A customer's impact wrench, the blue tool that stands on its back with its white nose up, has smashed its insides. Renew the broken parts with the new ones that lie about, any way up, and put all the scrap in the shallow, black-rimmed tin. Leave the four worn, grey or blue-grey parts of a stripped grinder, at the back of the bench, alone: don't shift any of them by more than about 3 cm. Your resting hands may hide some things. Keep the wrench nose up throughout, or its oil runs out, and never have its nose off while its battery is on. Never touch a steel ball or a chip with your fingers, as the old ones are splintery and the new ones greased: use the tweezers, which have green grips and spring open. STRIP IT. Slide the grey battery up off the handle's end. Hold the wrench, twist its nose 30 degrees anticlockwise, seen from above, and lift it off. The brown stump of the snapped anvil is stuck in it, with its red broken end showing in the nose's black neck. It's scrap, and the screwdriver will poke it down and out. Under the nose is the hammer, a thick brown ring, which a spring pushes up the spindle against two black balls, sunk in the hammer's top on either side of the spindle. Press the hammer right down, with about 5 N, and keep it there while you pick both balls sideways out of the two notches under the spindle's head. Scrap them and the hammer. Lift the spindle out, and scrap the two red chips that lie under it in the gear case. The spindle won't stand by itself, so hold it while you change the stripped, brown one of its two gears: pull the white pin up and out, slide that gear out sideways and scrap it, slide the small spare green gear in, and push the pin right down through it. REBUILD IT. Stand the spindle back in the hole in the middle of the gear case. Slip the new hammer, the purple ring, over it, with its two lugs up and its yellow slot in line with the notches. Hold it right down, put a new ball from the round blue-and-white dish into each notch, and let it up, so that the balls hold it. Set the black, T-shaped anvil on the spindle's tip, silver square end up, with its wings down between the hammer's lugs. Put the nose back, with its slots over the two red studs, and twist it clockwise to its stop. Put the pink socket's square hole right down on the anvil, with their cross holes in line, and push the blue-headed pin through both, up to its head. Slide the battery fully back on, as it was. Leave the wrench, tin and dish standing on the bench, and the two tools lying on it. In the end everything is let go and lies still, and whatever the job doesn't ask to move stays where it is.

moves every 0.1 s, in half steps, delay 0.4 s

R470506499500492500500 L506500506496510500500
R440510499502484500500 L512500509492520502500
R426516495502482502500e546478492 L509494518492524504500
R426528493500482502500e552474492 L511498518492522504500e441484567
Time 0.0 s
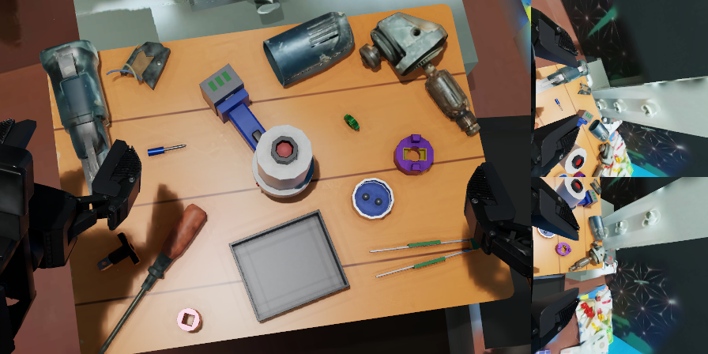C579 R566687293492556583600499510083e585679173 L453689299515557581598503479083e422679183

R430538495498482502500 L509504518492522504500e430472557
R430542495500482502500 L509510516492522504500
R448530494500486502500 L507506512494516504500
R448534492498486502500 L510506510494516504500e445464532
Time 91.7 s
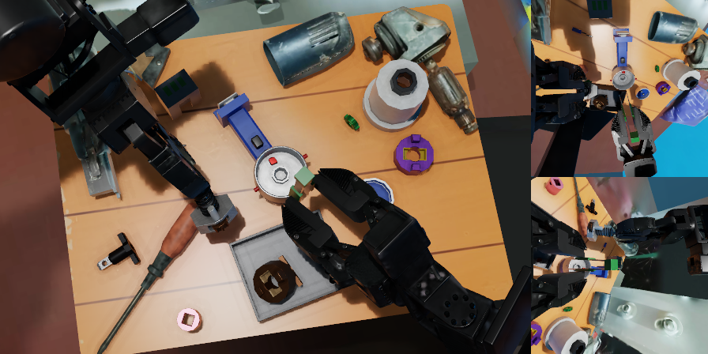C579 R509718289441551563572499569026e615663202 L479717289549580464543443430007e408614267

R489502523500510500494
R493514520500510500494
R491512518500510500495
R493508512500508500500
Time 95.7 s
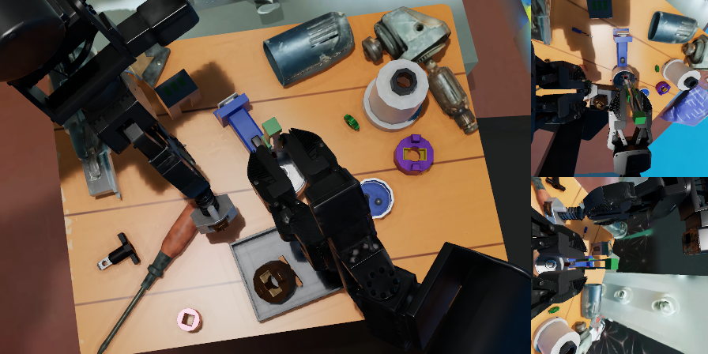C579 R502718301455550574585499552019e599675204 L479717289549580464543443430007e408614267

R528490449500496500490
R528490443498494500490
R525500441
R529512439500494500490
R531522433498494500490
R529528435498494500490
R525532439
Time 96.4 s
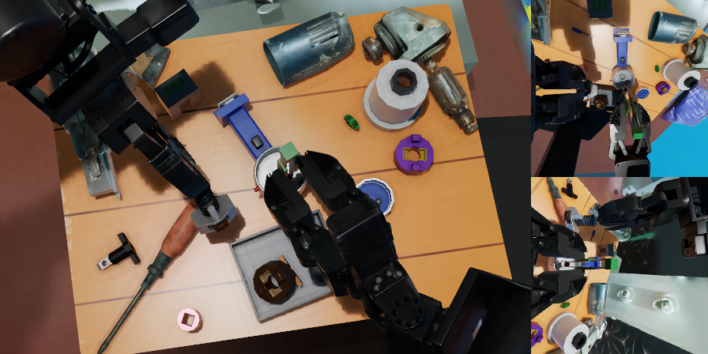C579 R507716293454550573584499554019e606671199 L479717289549580464543443430007e408614267

R522534447498496500490
R513524467
R507526480
R505528484500496502490
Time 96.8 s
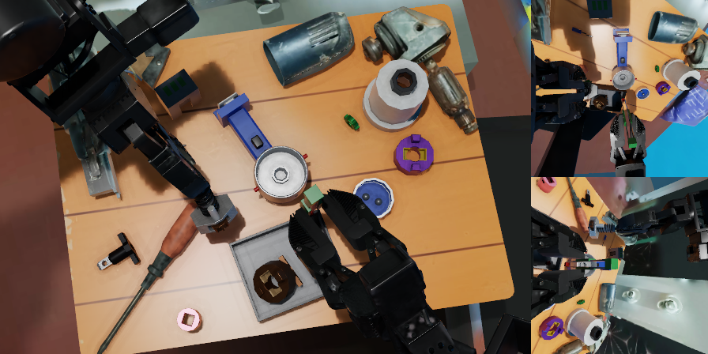C579 R514720282451550572582498557019e614664192 L479717289549580464543443430007e408614267

R507534482
R506522490e495502486
R500518492e491508486
R500518498
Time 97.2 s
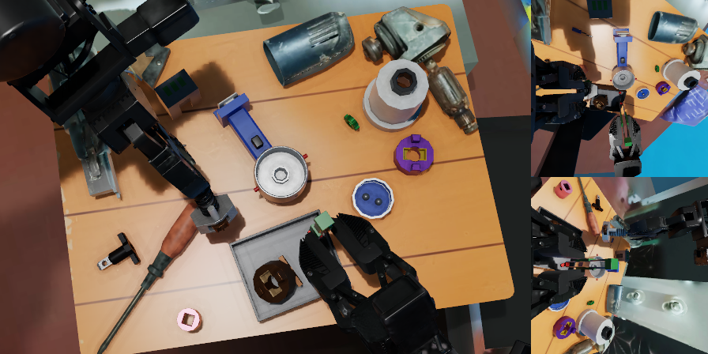C579 R516724276450549571581499558019e617661189 L479717289549580464543443430007e408614267

R502520498
R500516498
R498516496
R498518496
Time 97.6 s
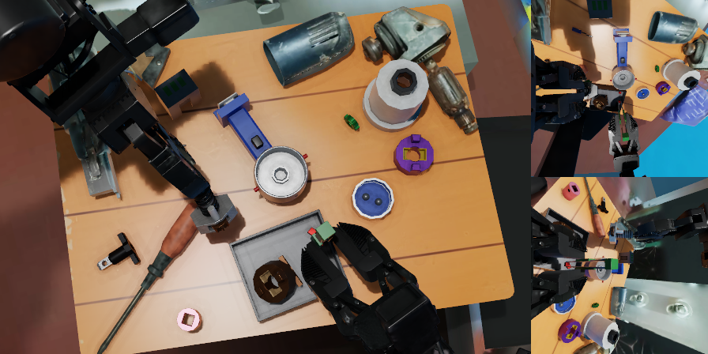C579 R517728274449550570581499559019e616662187 L479717289549580464543443430007e408614267

R498516496
R500510496500500500514
R498504496500500500507
R498502496498500500505
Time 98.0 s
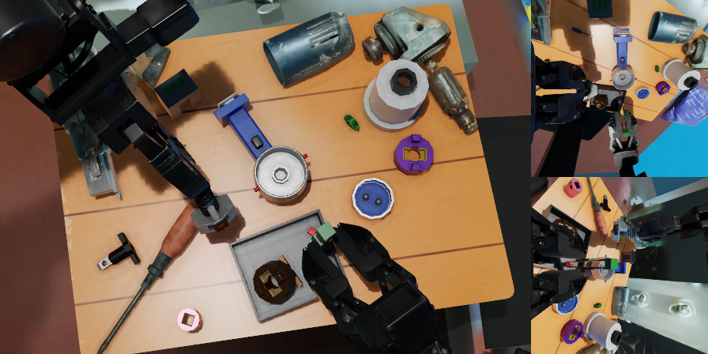C579 R517731275449550570581499559019e615663186 L479717289549580464543443430007e408614267

R498502496
hold
hold
hold
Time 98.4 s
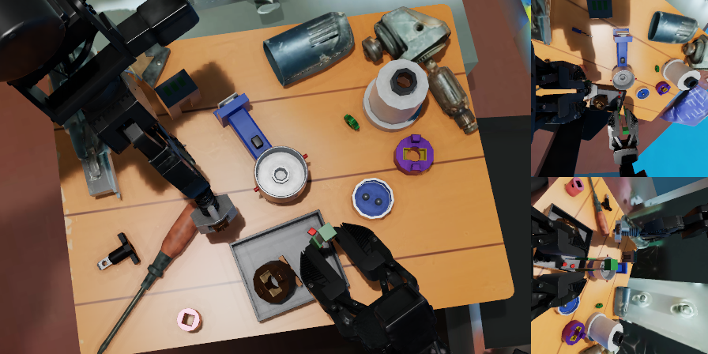C579 R517732275449549571581499559026e615663186 L479717289549580464543443430007e408614267

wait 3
R500478500
R500456500
R506452504492508502500
R512464501480518507500
R520478501474522509500
R526488503472524509500
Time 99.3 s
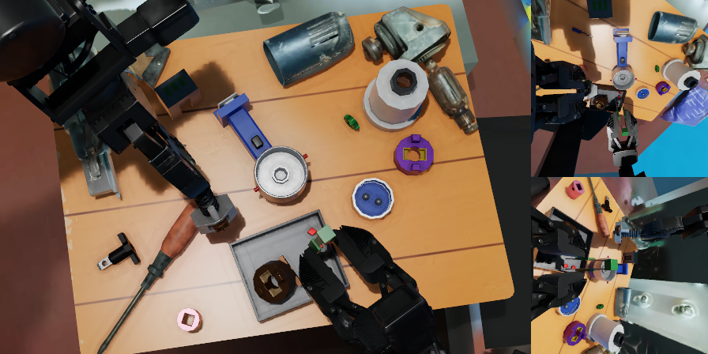C579 R517730274449551570581500559026e615662186 L479717289549580464543443430007e408614267

R530496505472524507500
R528498505474524507500
R528500505474524507500
R528504503472524507500
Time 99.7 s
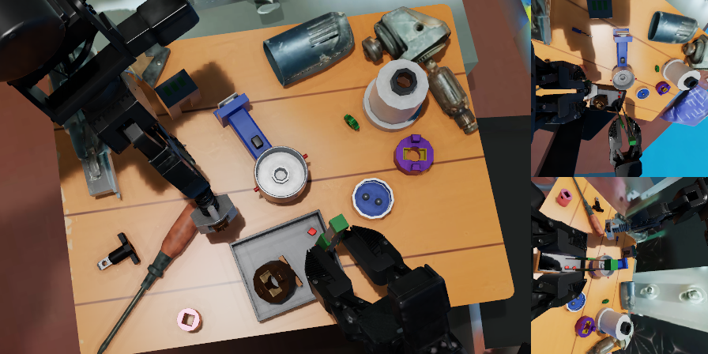C579 R520725273455559567587513547026e617661186 L479717289549580464543443430007e408614267

R530506505474526507495e488512495
R530506507474526507495e486514495
R532512503472526509493
R532512507472526507494
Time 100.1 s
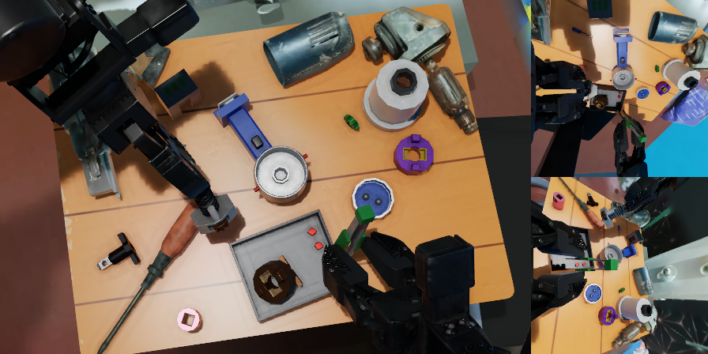C579 R525726273463571560593526527026e616661186 L479717289549580464543443430007e408614267

R532514507472526507494
R530510509472524507495
R532514507472526507493
R532514509474526507494
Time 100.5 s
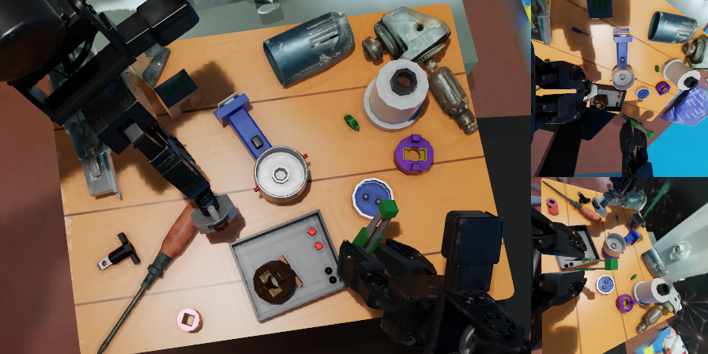C579 R530728272468580551593535504023e614664186 L479717289549580464543443430007e408614267

R530516507472526507492
R530514509472526507493
R528516507472528507492
R530518507472528507493
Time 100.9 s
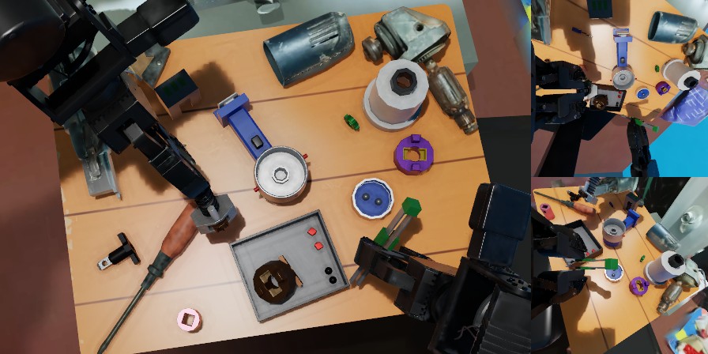C579 R535730271470588538590539480018e612666187 L479717289549580464543443430007e408614267

R528518505472526507493
R528520507472526507493
R524520505470526507490
R526522505470526507490
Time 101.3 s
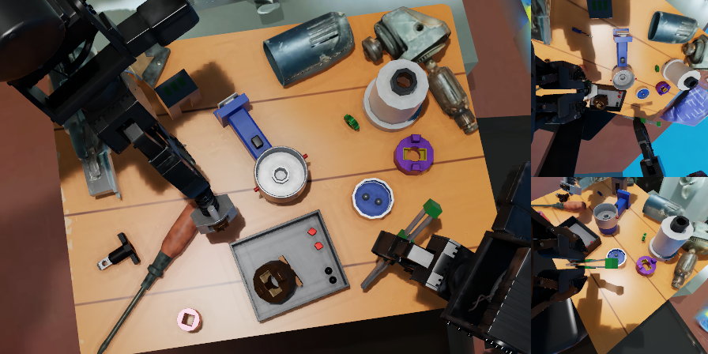C579 R539733271471592526583538459015e610667189 L479717289549580464543443430007e408614267

R524522507472528507490
R524522505470528507490e507494526
R520522503470526509490e513490531
R522526505472524505490
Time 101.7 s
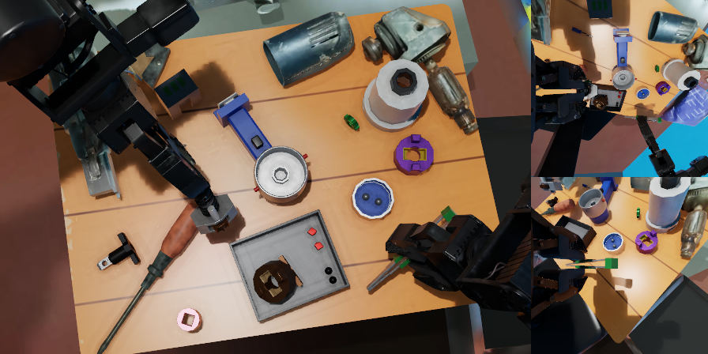C579 R543737270468594511571531437015e608670192 L479717289549580464543443430007e408614267

R516530501470526507490
R512528501470526507490e501496530
R512528503474524505490e511490532
R512526505480516503490
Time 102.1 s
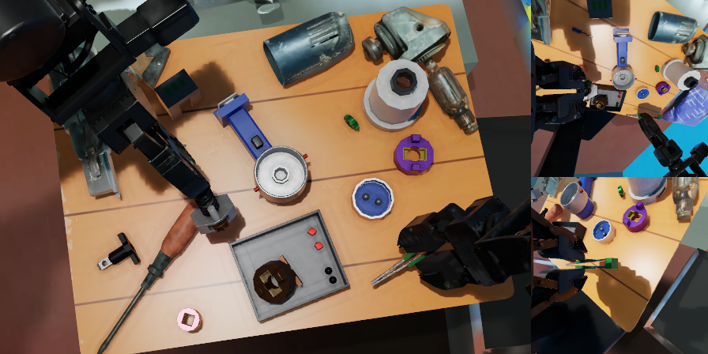C579 R547741270462593497556521420015e608670196 L479717289549580464543443430007e408614267

R506522502484512503490
R504512502492508502490
R502510502e519484513
R502512502e521480517
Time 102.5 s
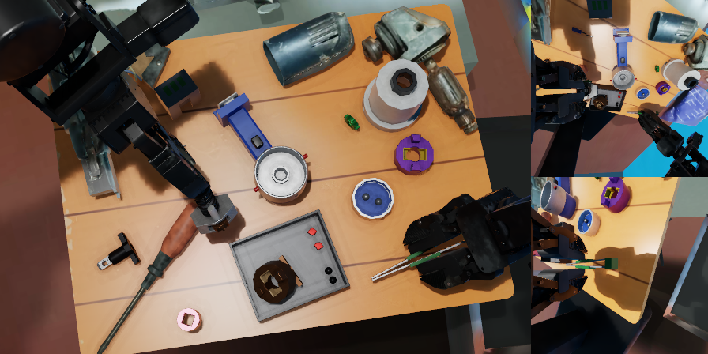C579 R549746270455588485540504408015e608670202 L479717289549580464543443430007e408614267

R508516502
R504516500
R504514502
R502508502500500498531
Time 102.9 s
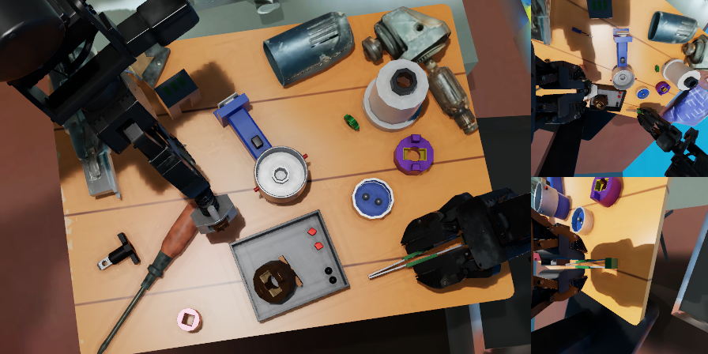C579 R548749270453586483536501407015e608669204 L479717289549580464543443430007e408614267

R502504504500500498531e506494506
R504502502500502498526e506494506
R506502504500502498511
hold
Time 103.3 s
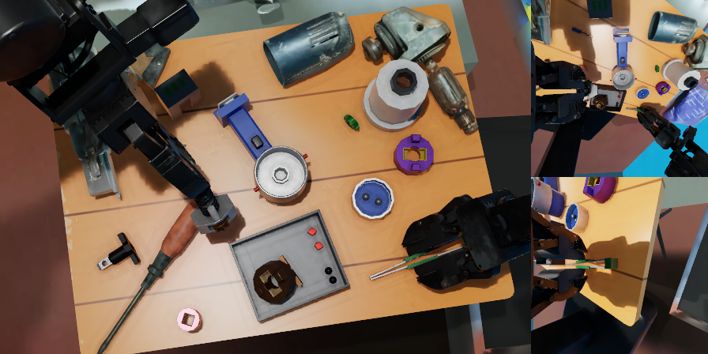C579 R549751270453586482536500407015e609668205 L479717289549580464543443430007e408614267

hold
hold
hold
hold
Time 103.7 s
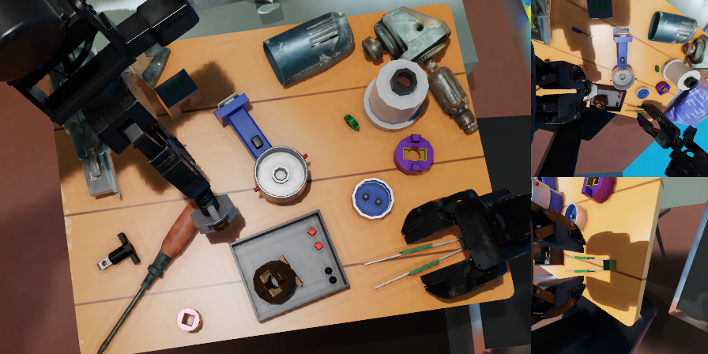C579 R549752270454587482535500406044e609668206 L479717289549580464543443430007e408614267

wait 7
R506476502
R512454505
R502444508512490497500
R490448504522482495500
R470458499526476493500
R460466498528472493500e520480503
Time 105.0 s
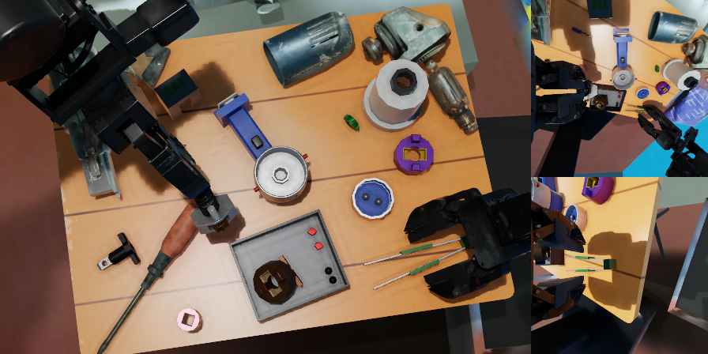C579 R550749270454587482535499406045e611667206 L479717289549580464543443430007e408614267

R452470494528472493500e516480505
R456472494530472491500
R450472494530472491500
R450474492528472491500
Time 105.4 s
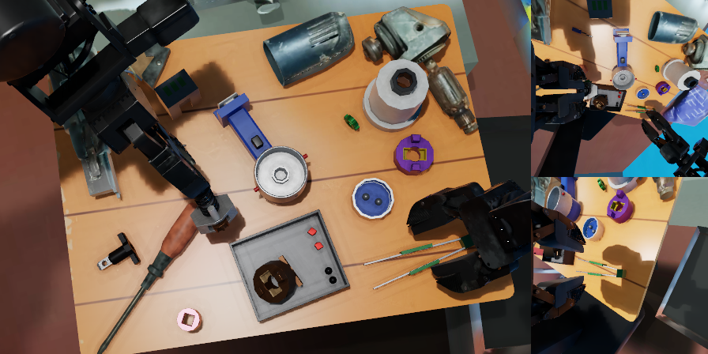C579 R549741272460591490546511412045e614664205 L479717289549580464543443430007e408614267

R448476492528472493496
R448476494528472493500
R448476494528472493494
R448476494528472493495
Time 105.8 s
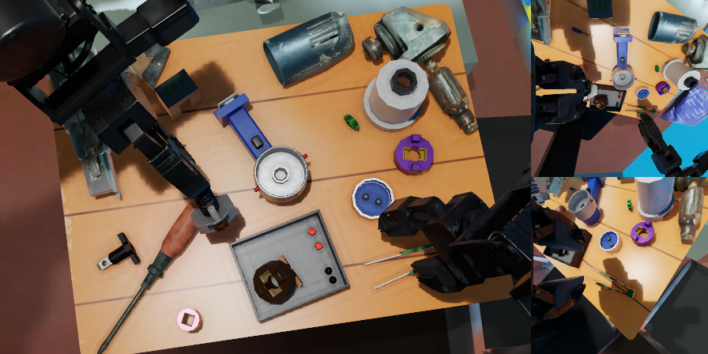C579 R541736272469595503563523426045e616662205 L479717289549580464543443430007e408614267

R448478492528472491494e493506512
R446478492528472491495e491508514
R446478492528470493494
R448478492526470493495
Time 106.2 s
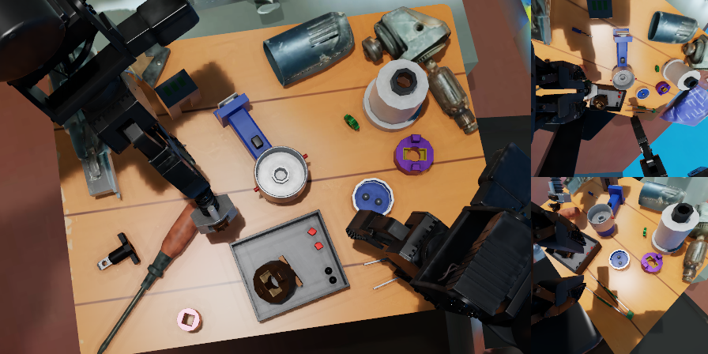C579 R533732272473595516576531443041e615663205 L479717289549580464543443430007e408614267

R450480494528472491494
R448480494528474491500
R448482490526472491494
R450482492528472491500
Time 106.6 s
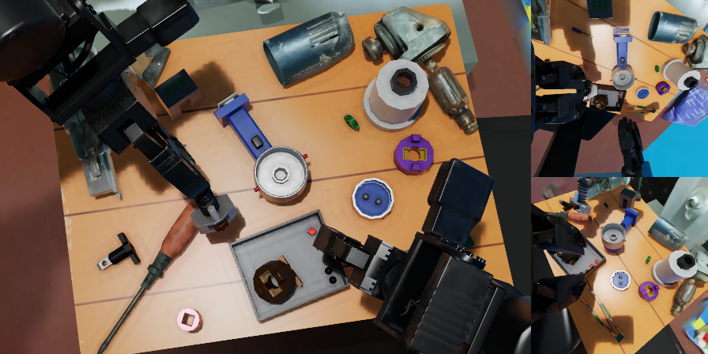C579 R523728272476591533588534469034e612665208 L479717289549580464543443430007e408614267

R450482494528472491500
R448484492526472491500
R448482496528472491500
R448484496528472491500
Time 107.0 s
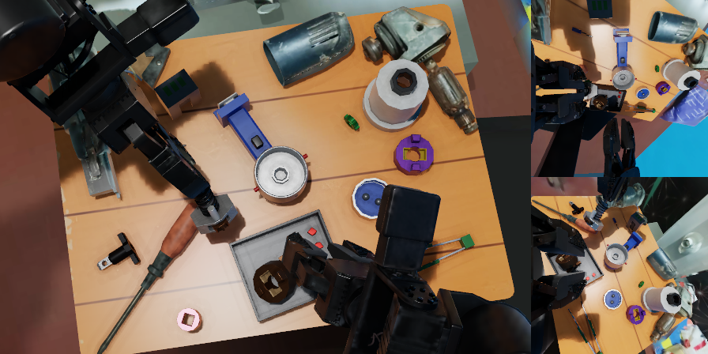C579 R514724273476585547595531493029e609668210 L479717289549580464543443430007e408614267

R448486496528472491500
R450488498528474491500e476514505
R472494495514484493500e484510499
R476498495512486495500
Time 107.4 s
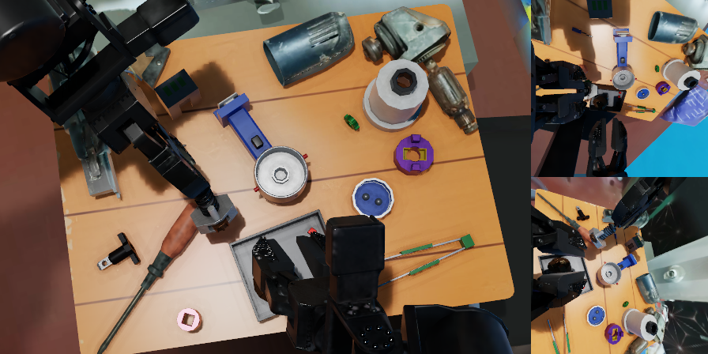C579 R505720273472576558596523517027e605670212 L479717289549580464543443430007e408614267

R472494501518484493500
R468496497516484493500
R480498499508490496500
R486500503508492498500
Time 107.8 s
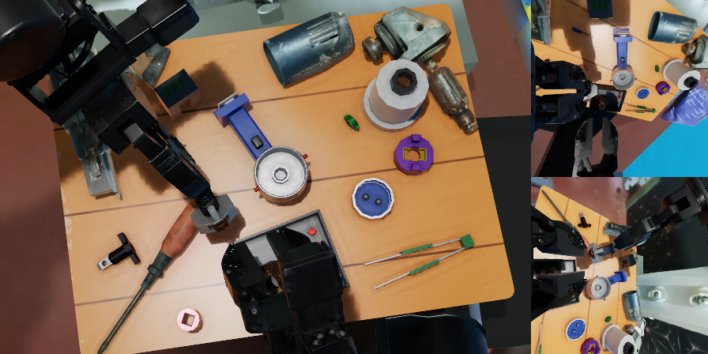C579 R497718273467569565593514533027e602672213 L479717289549580464543443430007e408614267

R486500505510492498500
R484502501508492496500
R484502503508492496500
R484502505508490498500
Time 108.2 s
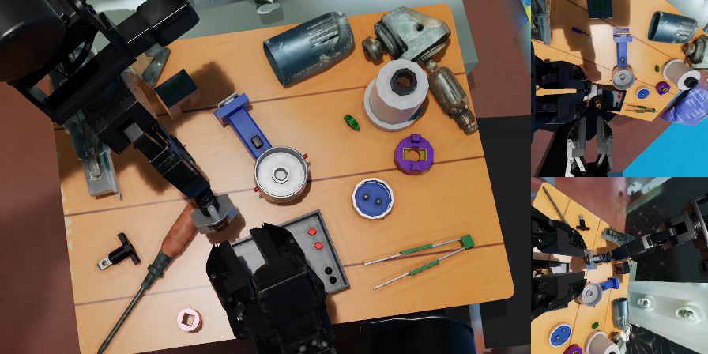C579 R492717274463562569590506543027e600673215 L479717289549580464543443430007e408614267

R486502503508492498500
R492502502506494496500
R494502498
hold
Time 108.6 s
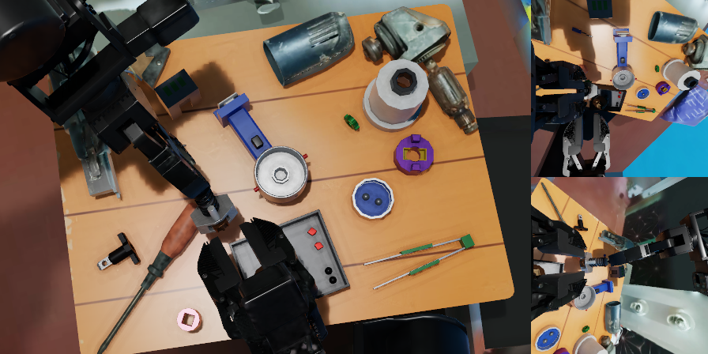C579 R490717275461559570588502548027e599673216 L479717289549580464543443430007e408614267

hold
hold
hold
hold
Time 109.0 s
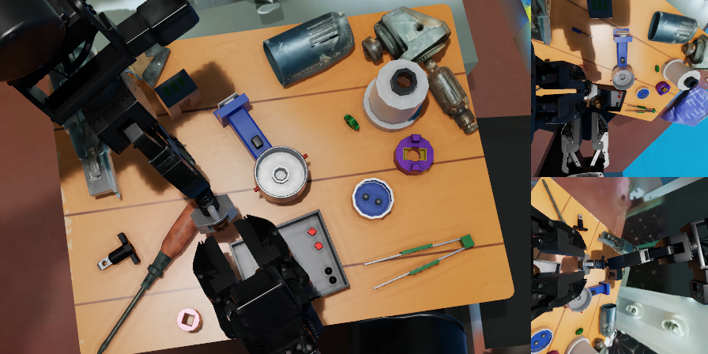C579 R488717275459557571586498551027e598673218 L479717289549580464543443430007e408614267

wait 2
R496508510
R491516518
R491516522
R493512520500500502500
R497506516
R497504512
R495504512
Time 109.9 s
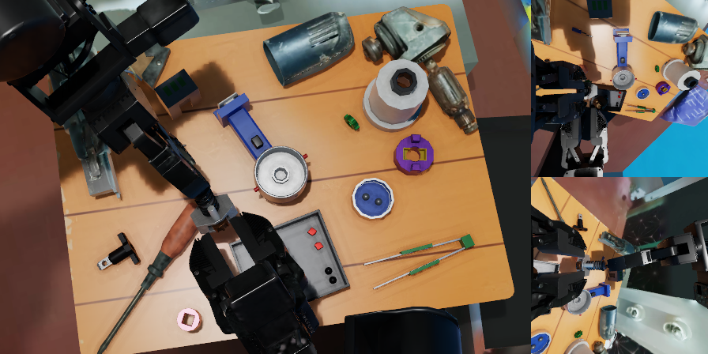C579 R487720277458558570585498552027e597673218 L479717289549580464543443430007e408614267

R495506514
R497506514
R495504514
R496502508500500500473
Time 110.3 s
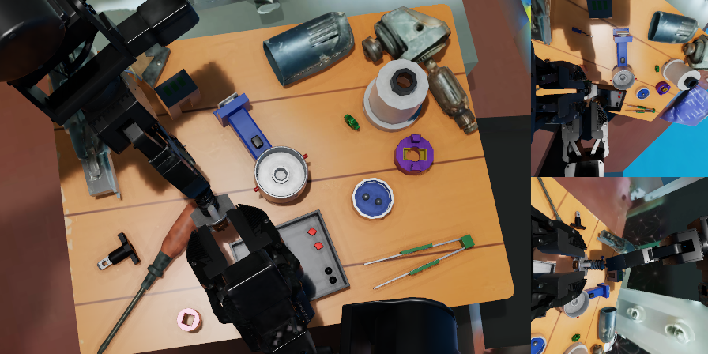C579 R486721279458558570585499552027e596674219 L479717289549580464543443430007e408614267

R498498506500500500473
R500498504500500500481
R500498502500500502493
R500498502500500502492
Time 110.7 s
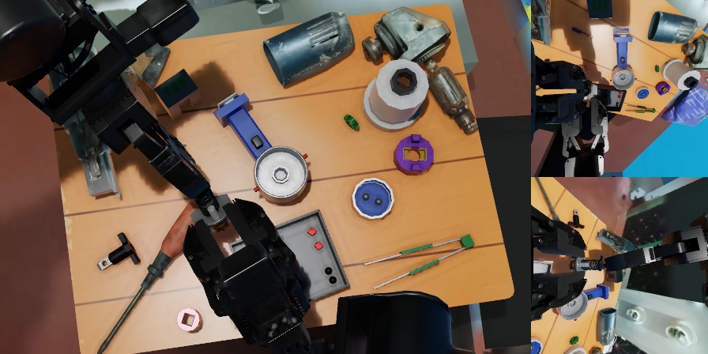C579 R484723281458558570585499552023e594674220 L479717289549580464543443430007e408614267

R500498502500500500492
hold
hold
hold
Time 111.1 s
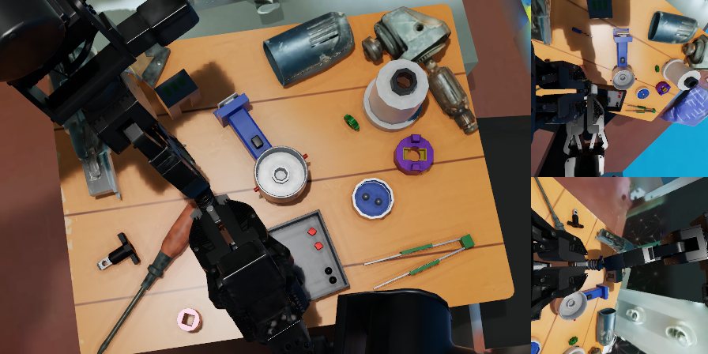C579 R484723281458558570585499552008e594674220 L479717289549580464543443430007e408614267

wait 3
R498492504
R494486508
R494480510
R494480510
R502474498
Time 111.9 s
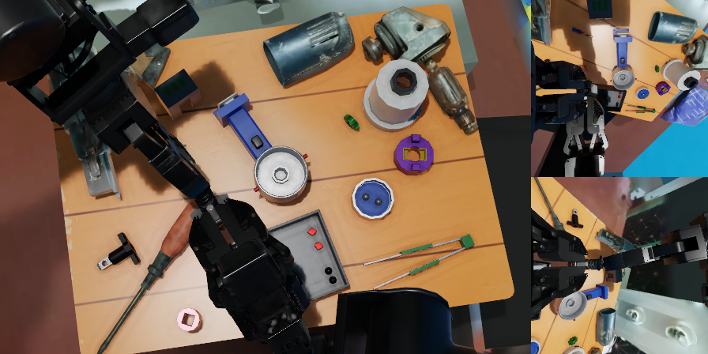C579 R484723281458558570585499552008e594674221 L479717289549580464543443430007e408614267

R507468484
R531466487
R554466498
R550472506
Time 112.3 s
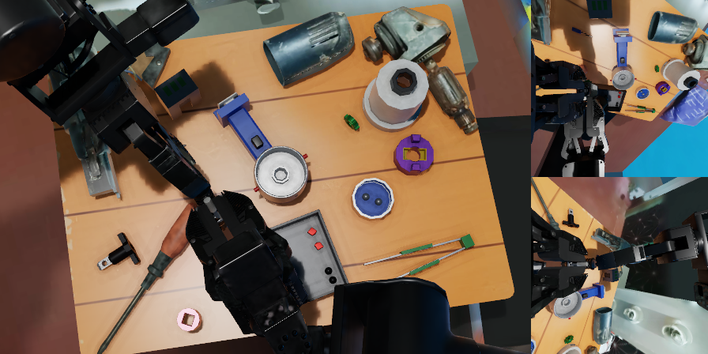C579 R484720283458558570585499552008e593674222 L479717289549580464543443430007e408614267

R547484518498502500492e536480488
R553496530496502498492e534478493
R564502539494504494492
R554506534483508489492
